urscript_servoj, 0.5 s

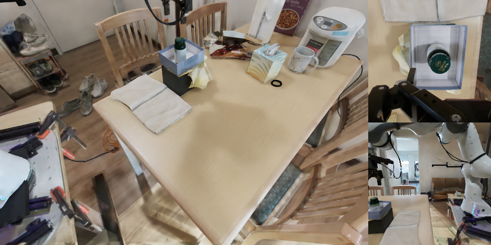R joints 17 29 0 -84 1 113 6, 670 204 307, -1 1 -100, -19 98 1, 88. Camera 347 -418 586, 31 53 -78, 87 -50 1
servoj([0.2895, 0.5139, 0.0007, -1.4641, 0.0090, 1.9800, 0.1096])
rq_move(0)

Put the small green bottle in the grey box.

servoj([0.2918, 0.4726, -0.0002, -1.5248, 0.0051, 2.0001, 0.1180])
